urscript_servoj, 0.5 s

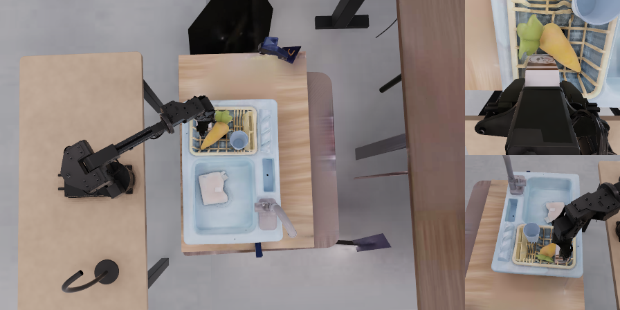R joints 29 0 10 0 78 30, 264 144 140, 1 1 -100, -1 -100 -1, 38. Camera 333 -50 1156, 1 9 -100, 100 -4 0
servoj([0.5068, 0.0076, 0.1802, -0.0013, 1.3605, 0.5158])
rq_move(67)

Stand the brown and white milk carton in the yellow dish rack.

servoj([0.5051, 0.0185, 0.2164, 0.0029, 1.3181, 0.5133])
rq_move(119)
